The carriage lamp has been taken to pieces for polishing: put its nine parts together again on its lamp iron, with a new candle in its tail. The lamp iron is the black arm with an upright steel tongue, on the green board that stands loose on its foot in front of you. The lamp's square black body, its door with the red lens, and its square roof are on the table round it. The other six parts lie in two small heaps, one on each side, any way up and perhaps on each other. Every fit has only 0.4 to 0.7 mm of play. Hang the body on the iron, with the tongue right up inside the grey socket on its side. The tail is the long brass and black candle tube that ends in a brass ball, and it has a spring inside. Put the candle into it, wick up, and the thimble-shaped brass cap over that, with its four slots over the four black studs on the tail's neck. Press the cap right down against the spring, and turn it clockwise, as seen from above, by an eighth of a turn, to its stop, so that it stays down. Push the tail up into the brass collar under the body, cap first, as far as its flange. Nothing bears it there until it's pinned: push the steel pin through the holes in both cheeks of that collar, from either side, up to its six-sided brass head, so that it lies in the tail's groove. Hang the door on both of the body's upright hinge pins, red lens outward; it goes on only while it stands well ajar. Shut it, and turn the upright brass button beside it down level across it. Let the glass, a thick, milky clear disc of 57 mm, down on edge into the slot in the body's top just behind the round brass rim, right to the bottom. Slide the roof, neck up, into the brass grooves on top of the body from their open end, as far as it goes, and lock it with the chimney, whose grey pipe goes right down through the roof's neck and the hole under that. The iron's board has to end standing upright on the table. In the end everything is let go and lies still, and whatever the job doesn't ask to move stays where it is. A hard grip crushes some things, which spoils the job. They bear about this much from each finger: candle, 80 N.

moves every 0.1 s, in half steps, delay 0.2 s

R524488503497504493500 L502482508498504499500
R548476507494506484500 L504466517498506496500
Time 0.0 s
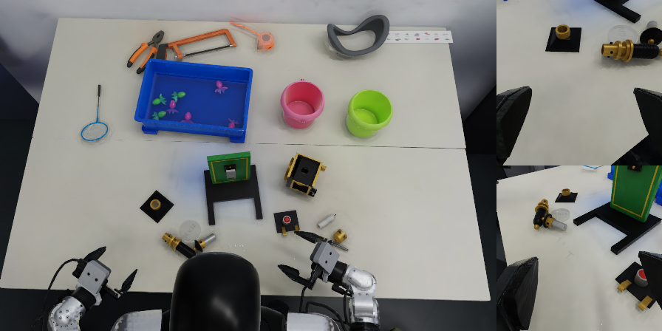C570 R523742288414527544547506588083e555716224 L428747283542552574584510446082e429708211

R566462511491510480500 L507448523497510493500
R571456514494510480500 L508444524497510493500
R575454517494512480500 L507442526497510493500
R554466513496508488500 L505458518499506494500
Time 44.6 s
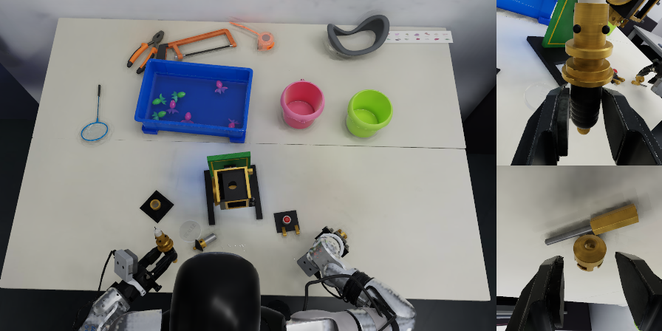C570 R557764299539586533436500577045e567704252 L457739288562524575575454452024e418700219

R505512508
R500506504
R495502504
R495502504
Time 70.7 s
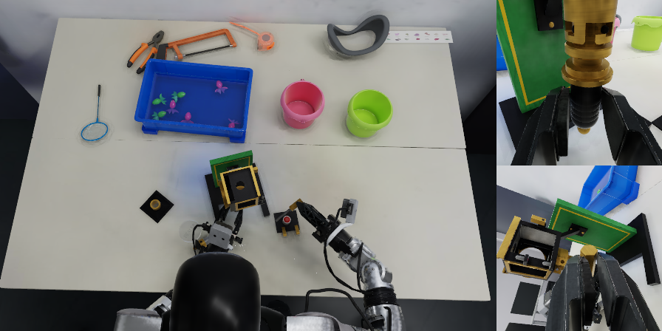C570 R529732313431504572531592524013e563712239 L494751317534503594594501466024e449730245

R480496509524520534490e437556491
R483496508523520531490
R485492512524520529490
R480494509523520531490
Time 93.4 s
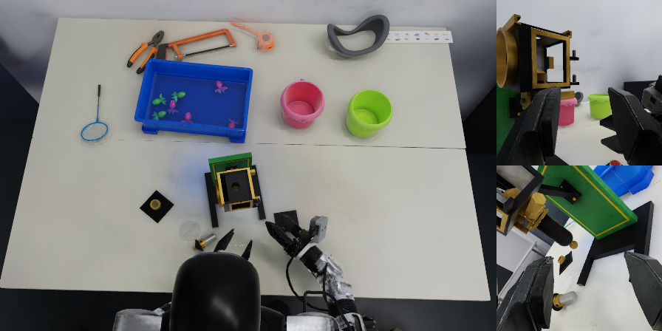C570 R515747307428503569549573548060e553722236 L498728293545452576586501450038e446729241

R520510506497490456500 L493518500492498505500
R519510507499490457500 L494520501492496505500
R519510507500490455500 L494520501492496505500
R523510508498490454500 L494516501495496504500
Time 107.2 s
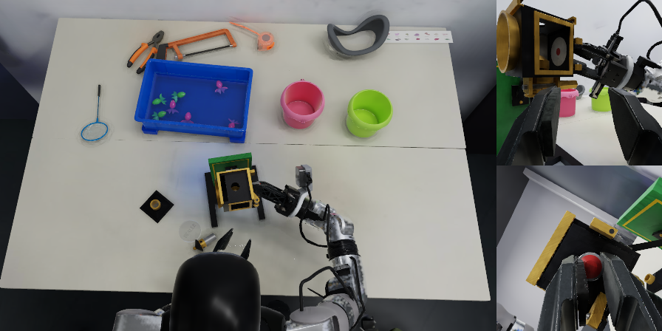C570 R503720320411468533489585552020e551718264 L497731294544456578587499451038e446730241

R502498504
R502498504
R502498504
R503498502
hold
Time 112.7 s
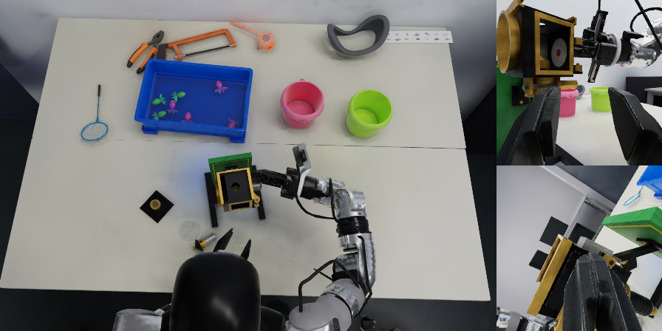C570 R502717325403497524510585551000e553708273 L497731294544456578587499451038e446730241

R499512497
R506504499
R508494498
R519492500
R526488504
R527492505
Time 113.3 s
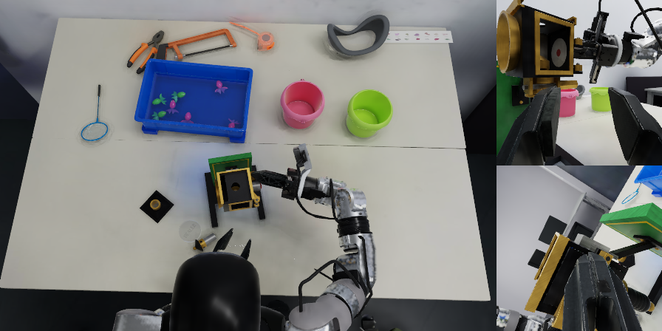C570 R503717325403499524511586550000e554708273 L497731294544456578587499451038e446730241

R524502503
R519504503
R519502503
R521502504
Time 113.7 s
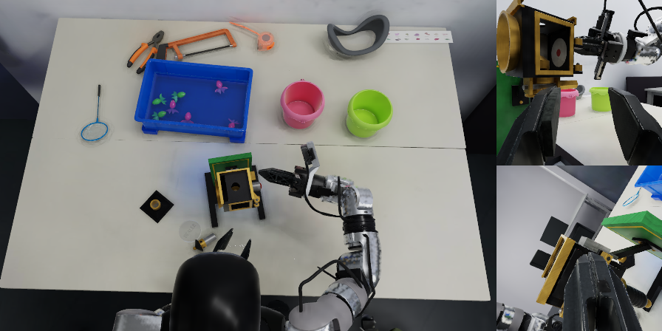C570 R507715325403498524510586551000e555706273 L497731294544456578587499451038e446730241

R521502504
R515504502
R509504501
R506504502
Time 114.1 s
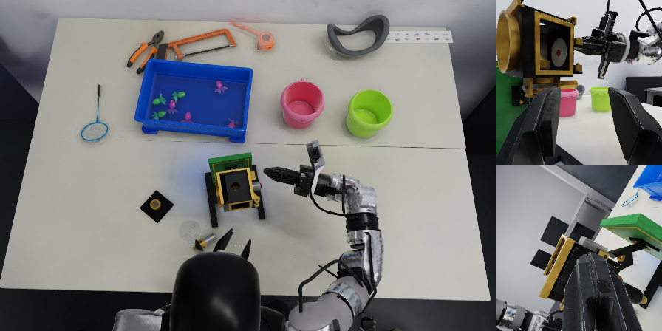C570 R509715326403498524510586550000e555704274 L497731294544456578587499451038e446730241

R506504502
R503504502
R503502502
hold
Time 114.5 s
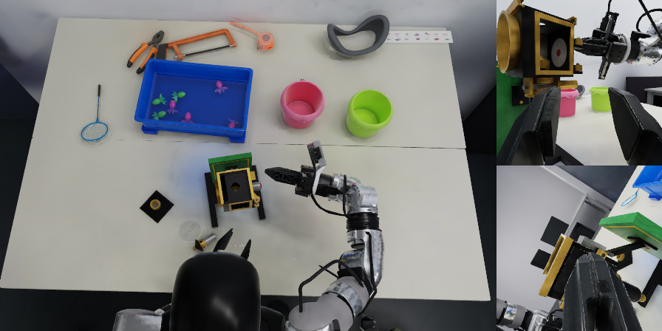C570 R510715326403498524510586550000e555704274 L497731294544456578587499451038e446730241

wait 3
R485496498
R468494494
R459488490
R459488490
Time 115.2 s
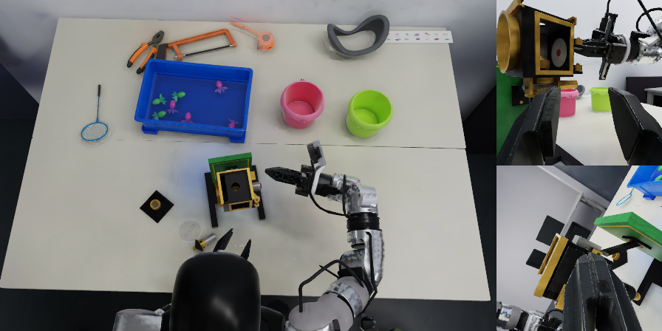C570 R509716326403501525514585550000e555705274 L497731294544456578587499451038e446730241

R471496493
R480504494
R488510497
R492514497
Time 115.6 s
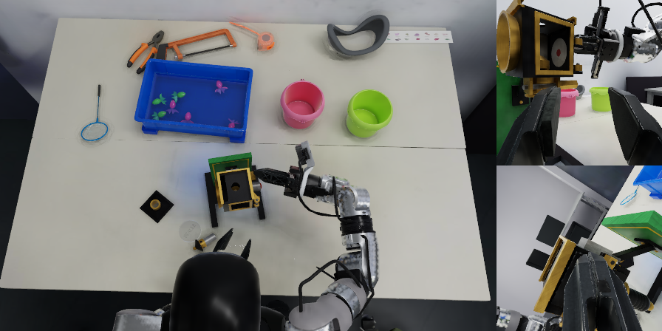C570 R503716325403500524513585550000e554707273 L497731294544456578587499451038e446730241

R496518495
R499520494
R498512496
R498508496
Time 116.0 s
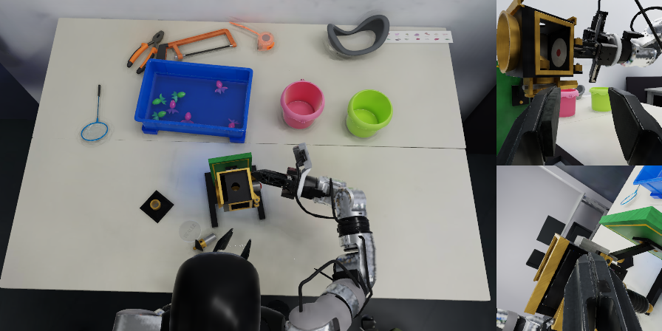C570 R503717325403499524512585551000e554708273 L497731294544456578587499451038e446730241

R498508496
R496508495
R499498497
R504488498
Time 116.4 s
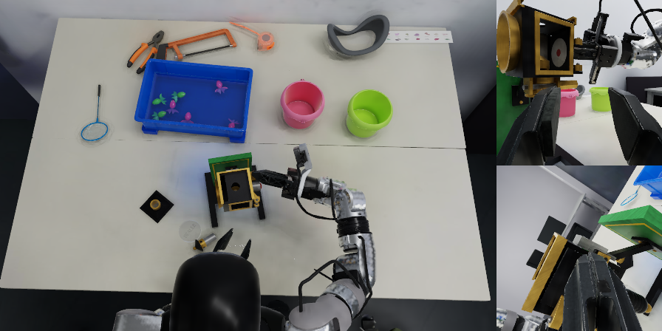C570 R503718325403498524512585552000e554708273 L497731294544456578587499451038e446730241

R514486500
R522486502
R524486503
R519496503
R516496501
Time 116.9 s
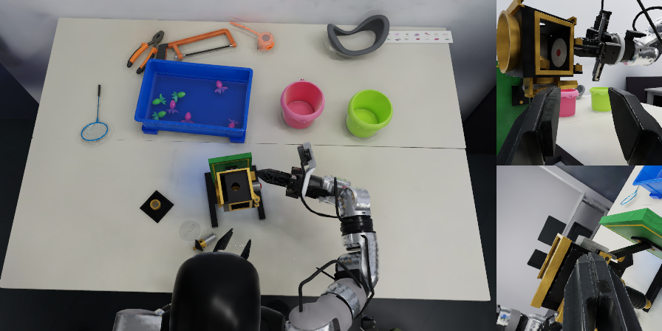C570 R505716325403499524512586550000e554707273 L497731294544456578587499451038e446730241

R515496502
R518496502
R518496502
R513496501
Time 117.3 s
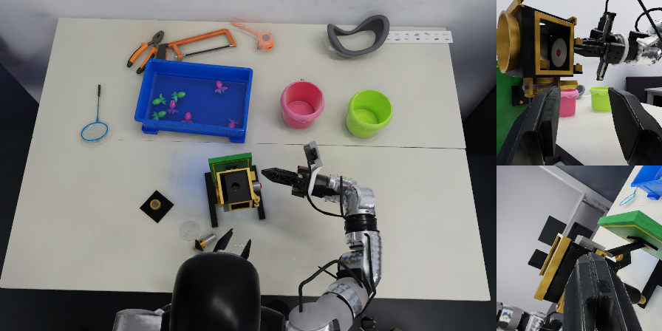C570 R508716326403499524512586550000e555705274 L497731294544456578587499451038e446730241

R506498502
hold
hold
R500496500
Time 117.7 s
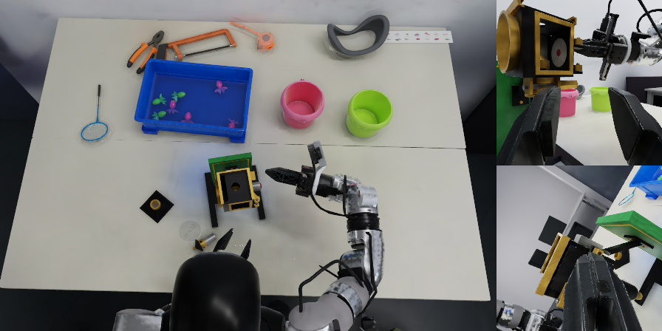C570 R510716326403499524512586550000e555704274 L497731294544456578587499451038e446730241

R500496500
R500496500
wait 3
L489508502496506507540
L479516503490512512540
L464526508483518520530
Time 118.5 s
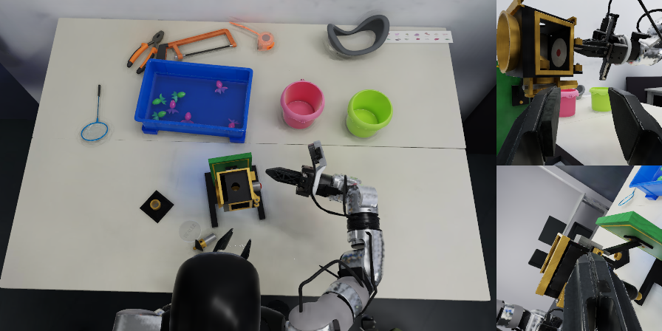C570 R510716326403499524512586550000e555704274 L497731293545456578587500450045e445729241

L458532511478522524512
L451536514476524527500
L451534514476524527500
L449536513476524527500
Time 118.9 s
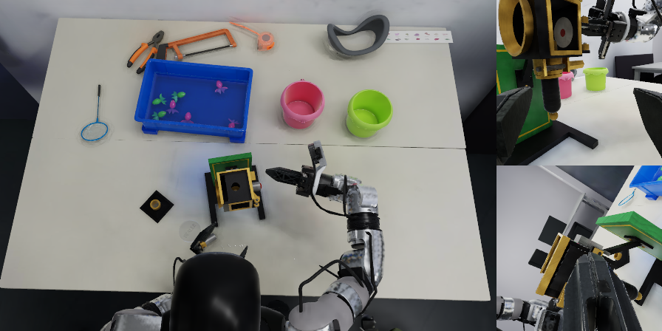C570 R510716326403499524512586550000e555704274 L491736294559471575580507440082e434725242

L449536513476524527500
L446538513476524527500
L445538515476524527500
L443540516475522529500
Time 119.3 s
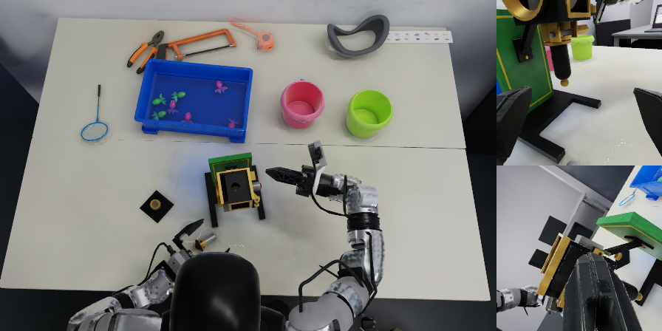C570 R510716326403499524511586550000e555704274 L482742296575494566567511426082e423717247

L438542515475522532500
L438542515475522532500
L437542517478522531500
L434540518478520531500
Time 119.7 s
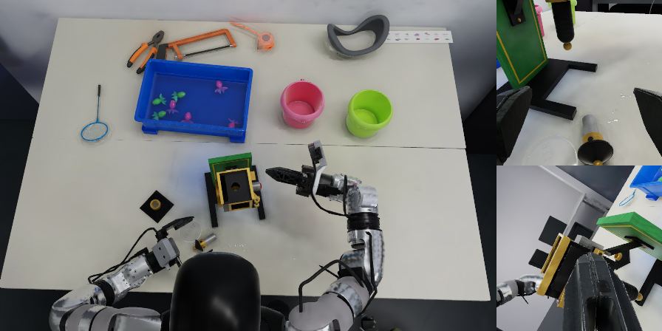C570 R510716326403499524511586550000e555704274 L473749297584516552551510414082e417710253

L437536517481518530500
L449526517485512524500
L454520516490508520500
L456516517491506518500
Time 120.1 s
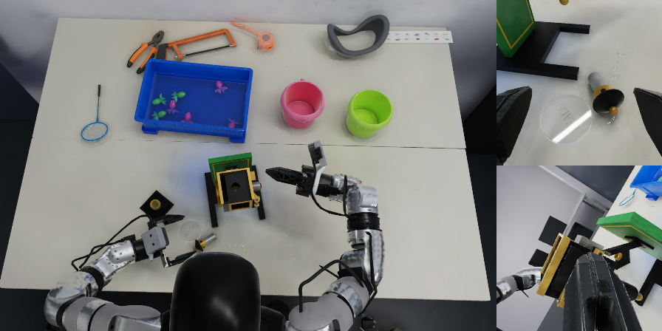C570 R510716326403499524511586550000e555704274 L465756298586536535536505407082e416706257

L460514518492506516500
L465510518494504513500
L469506518498502511500
L474504519498502511500
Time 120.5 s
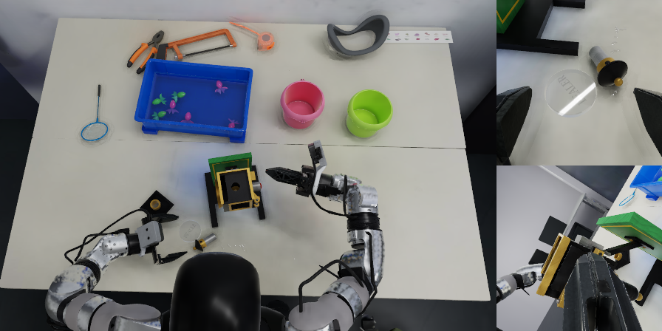C570 R510716326403499524511586550000e555704274 L460760298585546526529501404082e416705259

L474504519498502511500
L474504519498502511500
L474504519499500509500
L479500518501498506500
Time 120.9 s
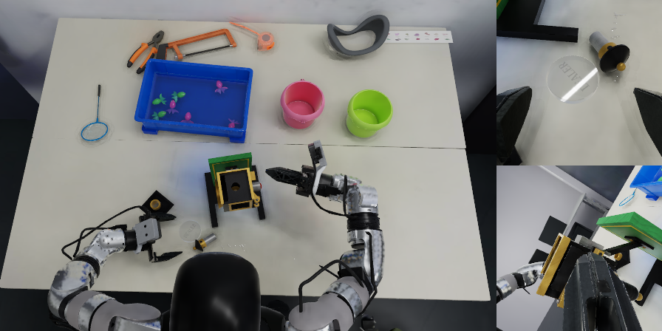C570 R510716326403499524511586550000e555704274 L458762299583551520524499403082e417706261

L484496518
L488492519503496502500
L490490520503496502500
L488490519503496502500
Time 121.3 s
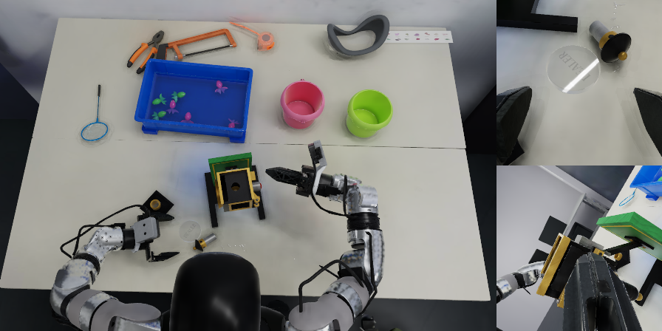C570 R510716326403499524511586550000e555704274 L456763299582554518523497403082e418706262

L489492517504496500500
L489494514504496500500
L493494512504496500500
L498496506
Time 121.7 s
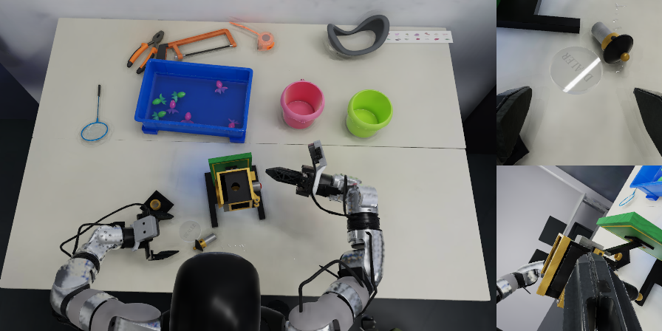C570 R510716326403499524511586550000e555704274 L455763300582554519523498403082e418706262

L501496503
hold
hold
hold
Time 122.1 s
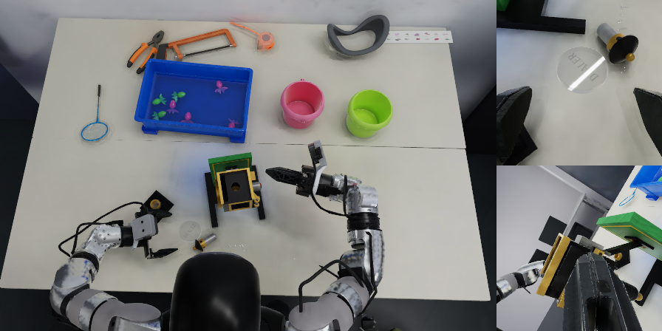C570 R510716326403499524511586550000e555704274 L455762301582554520524499403082e418706262

hold
L518512505499500502490
L537524509499500502490
L545534507499502502494
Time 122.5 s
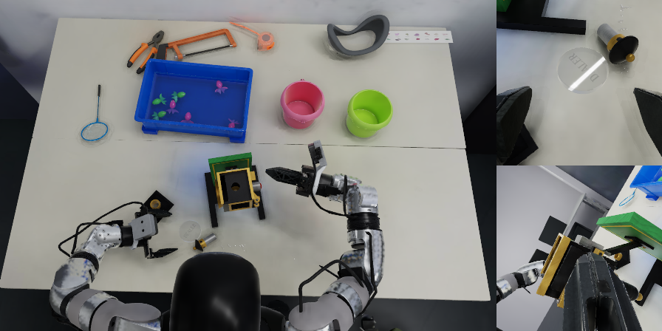C570 R510716326403499524511586550000e555704274 L455762301582553520525499403080e418706262

L544536502
L529530502
L521522501
L513514499
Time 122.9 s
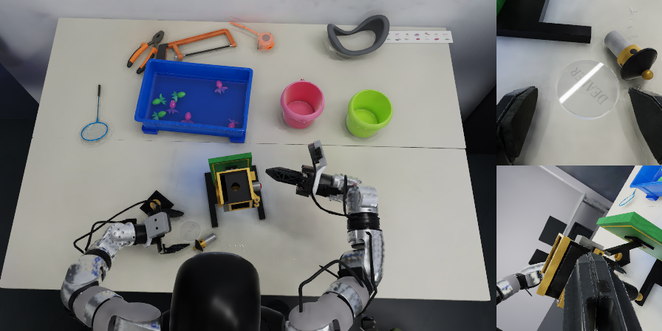C570 R510716326403499524511586550000e555704274 L463766303582553521525499403073e422710264

L507510497
L505506496
L505504496
L506504494499504502460
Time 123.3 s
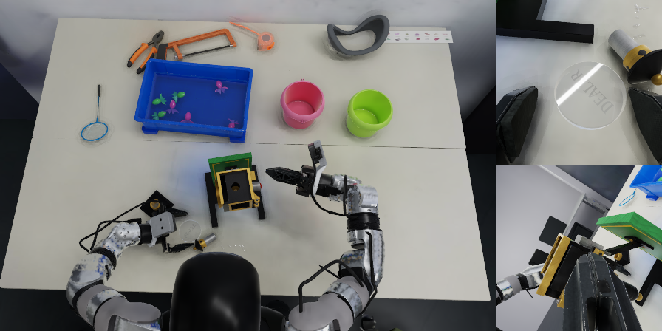C570 R510716326403499524511586550000e555704274 L464768304582554521526500403073e423711265

L506504494499504502460
L503502495500502500460
L502502497500500500460
L502502497500500500460
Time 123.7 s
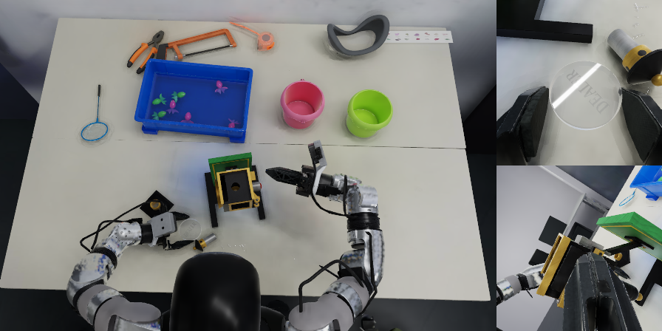C570 R510716326403499524511586550000e555704274 L465768304582554521525500403056e423711265

L500502496500500500460
R503500492508498495532 L496486500
R506502483517496492532 L492468505
R510504473526492488522 L504444512499502494490
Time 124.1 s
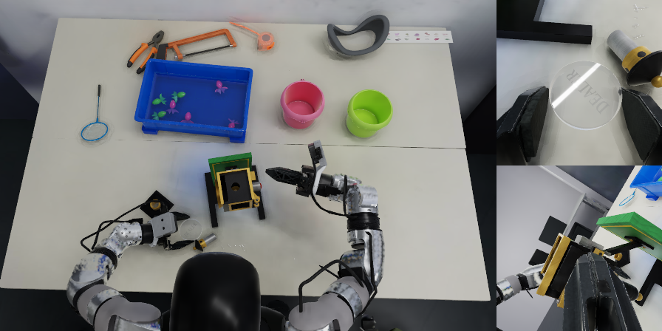C570 R510716326403499524512585551005e556704274 L465768303582554520524500403056e423710265

R510506469533490485505 L520424520501504487490
R506504475527492487500 L523432519502504485490
R506504475526492488500 L528432523504504479490
R508504477526492488500 L532428528506504475490
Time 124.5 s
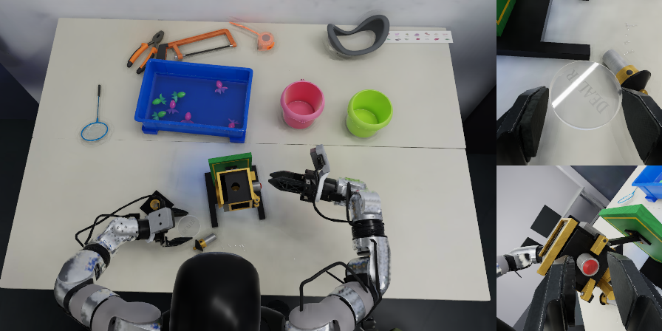C570 R512716322402502520515576563031e559704270 L465760305583553518522499402056e419705265

R510506473529492488500 L536418532507506471490
R511504471530492486500 L539416513508508469490
R512504470533490485500 L540418497507508467490
R509504475529492488500 L539430487508508469490
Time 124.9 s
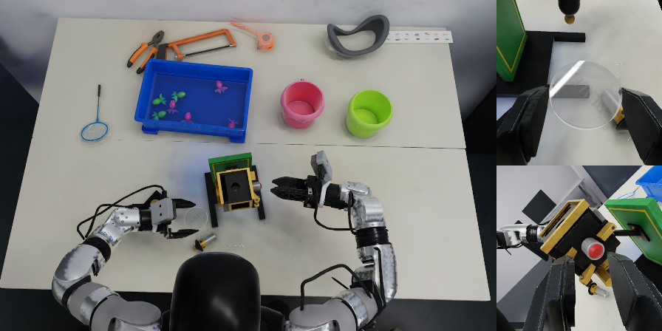C570 R514716317401506516516564575031e561705266 L471749307590541515517498402056e419703266

R509504475529492488500 L536438473507508471490
R511504471530492486500 L532444457507508471490
R512504474529492488500 L531450455507506474490
R511504471533490485500 L529454462509504475490
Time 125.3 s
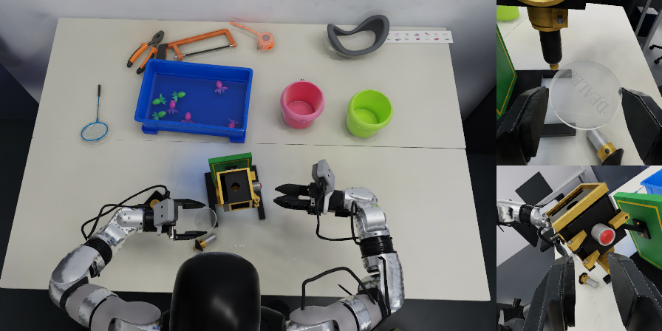C570 R515717312401511512516549586031e564704262 L477739302596526510511497401056e418703265

R514506466538490484500 L525458464508504479490
R515506462542488482500 L515470476507504485490
R514504464545488481500 L508480491505502492490e498506489
R509504468545488481500 L503488502505500496490
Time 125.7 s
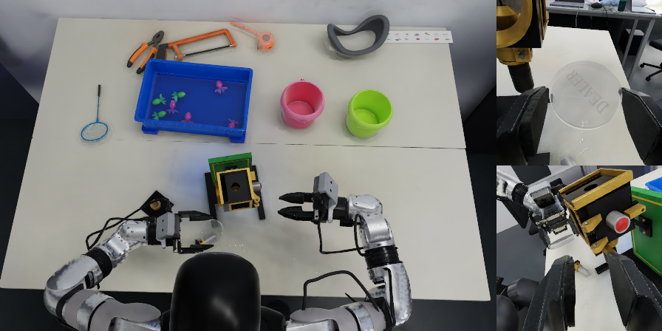C570 R517717307402517509514530594031e566703257 L481734295599513507508497400056e416703262

R504506472547488482500 L502490504
R497508479546488484500 L502490504
R494510484546488484500 L502490504
R486512489546488487500 L502492504
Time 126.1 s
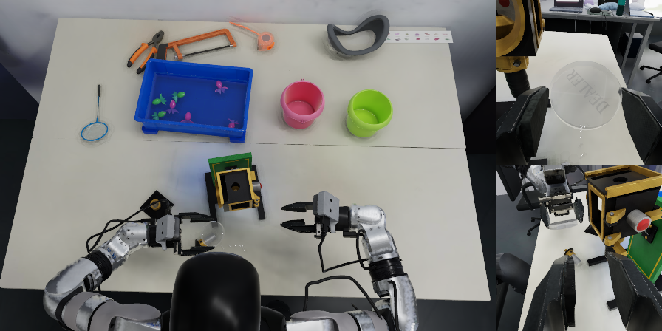C570 R518718301403525507508504600031e568703251 L482733294599511507508498400056e416703260

R479514492545488488500 L501494503
R477514495545488488500
R476516497544488487500
R474518496544488487500
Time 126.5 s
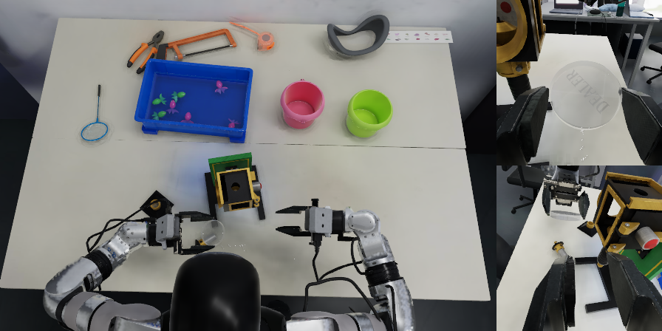C570 R515718299405530507499475597031e567705250 L482732294599510507507499400056e416703261

R472518496544488487500
R470518495544488487500
R472516496544488487500
R473518495544486487500
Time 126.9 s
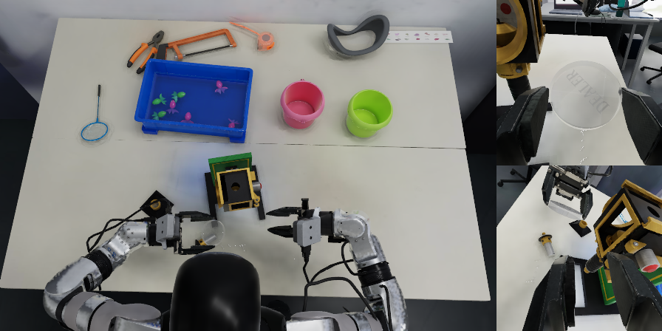C570 R510720299406534509490451586031e565708250 L482731294599510507507499400056e416703261

R471518493542486489500
R471518493542486489500
R471518493542486489500
R471518493545486488500
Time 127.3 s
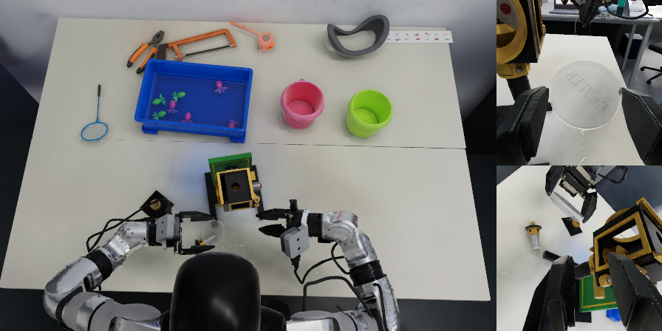C570 R505721299408537511480430569031e563712252 L482731294599510507507499400056e416703261

R469518492544486487500
R469518492544486487500
R470518495542488489500
R471518493542488489500
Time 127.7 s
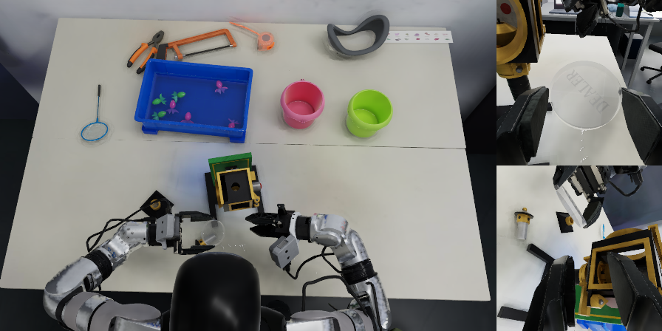C570 R500723299409539514471416546031e560715253 L482731294599510507507499400056e416703261

R474516496540488490500
R482512495529490492500
R484512495523492493500
R484512495520494494500
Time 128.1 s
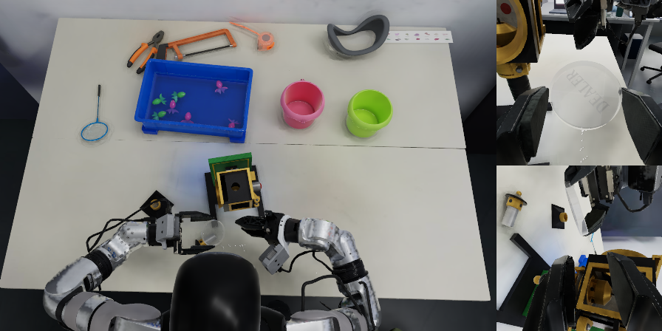C570 R495725298410540518463409521031e556718254 L482731294599510507507499400056e416703261

R482510495522492495500
R486510496517494496500
R487508494515494495500
R487510494517494496500
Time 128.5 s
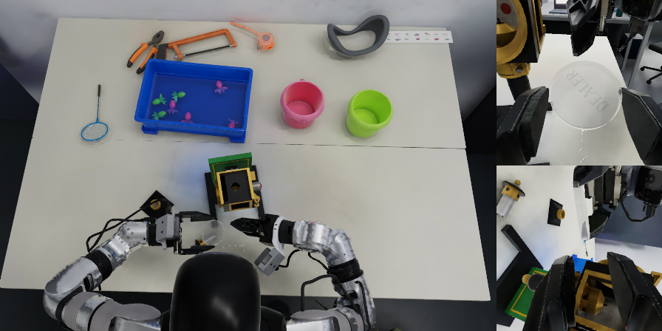C570 R493726298411541520460409507031e554720254 L482731294599510507507499400056e416703261

R487508494511496498500
R492506495
R496504495
R496504495
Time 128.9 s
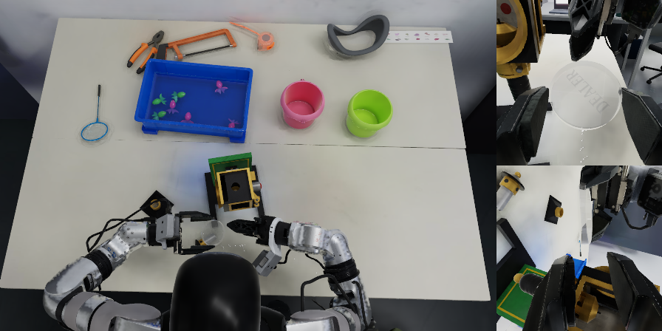C570 R491726298411541521458409498031e553721254 L482731294599510507507499400056e416703261

R497506493
R496506495
R498504496
R498502496
R498502496
